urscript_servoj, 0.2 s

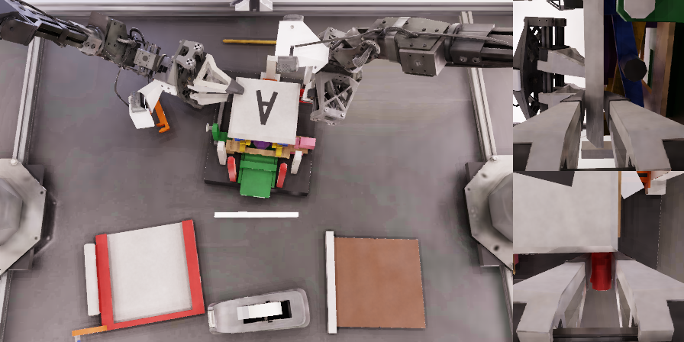R joints -32 9 25 12 37 -34, 203 -95 78, 7 36 -93, 99 -12 2, 13. L joints 50 37 26 75 -82 62, 199 34 89, -38 -93 0, -2 1 -100, 12. Camera -161 14 798, 30 -2 -96, -1 -100 1
servoj([-0.5618, 0.1622, 0.4309, 0.2087, 0.6467, -0.5856]) # right
rq_move(201) # right
servoj([0.8754, 0.6452, 0.4589, 1.3024, -1.4398, 1.0830]) # left
rq_move(205) # left

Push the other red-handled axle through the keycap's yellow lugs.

servoj([-0.5630, 0.1508, 0.4424, 0.2148, 0.6386, -0.5843]) # right
rq_move(255) # right
servoj([0.8788, 0.6455, 0.4520, 1.3097, -1.4421, 1.0824]) # left
rq_move(255) # left
